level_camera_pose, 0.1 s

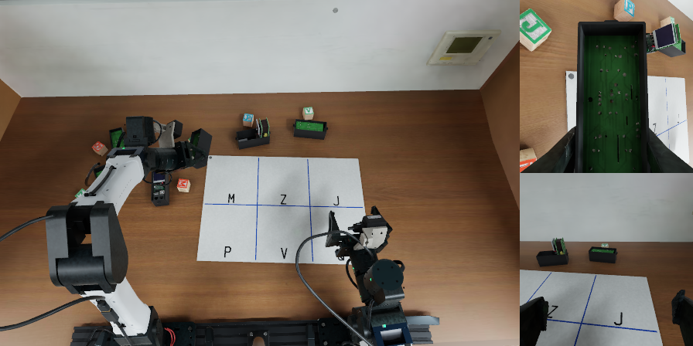R 220 725 259, -11 11 99, 99 4 11, 96. L -173 783 448, 57 70 43, 78 -62 -4, 40. Camera 899, 0 89 45, 100 0 0
R555681315489511599599504511096 L457696362557570543578438496040

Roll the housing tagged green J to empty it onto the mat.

R547680318477516596594531517096 L474686348583543536548412495026
